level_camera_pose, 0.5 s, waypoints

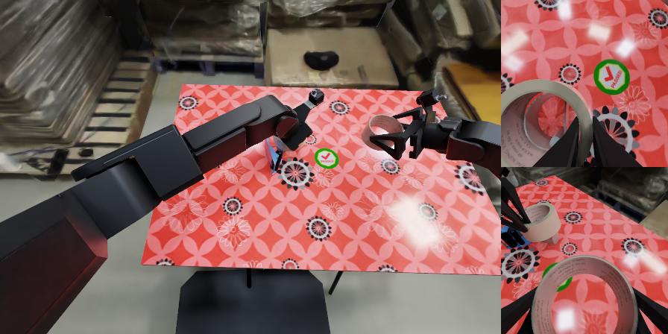R 341 435 356, -61 53 59, 69 0 72, 82. L 144 484 367, 53 80 27, 53 -7 -84, 14. Base. Camera 576, 2 87 49, 100 -2 0
R585609339439553559569500572082 L536621342553580527553493416014 B500500500

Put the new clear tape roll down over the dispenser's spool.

R585609339438553559569500572041 L536623341552582526553493416000
